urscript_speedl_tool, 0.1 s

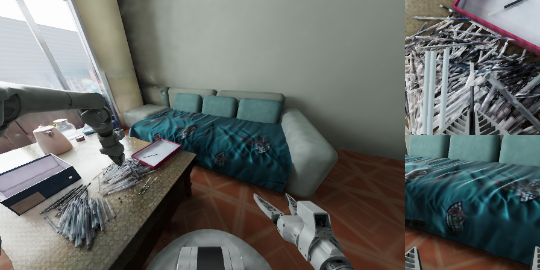R 280 459 297, 0 37 93, 100 0 0, 119. L -496 490 527, -16 97 17, 99 16 2, 2. Base. Camera 593, 0 49 87, 100 1 0

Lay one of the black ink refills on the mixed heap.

speedl(in_tool([0.000, 0.000, 0.000, 0.00, 0.00, 0.00]), a=5) # right
rq_move(2) # right
speedl(in_tool([0.019, -0.095, 0.034, 0.00, -0.04, -0.01]), a=5) # left
rq_move(255) # left
set_base([0.000, 0.000, 0.00])
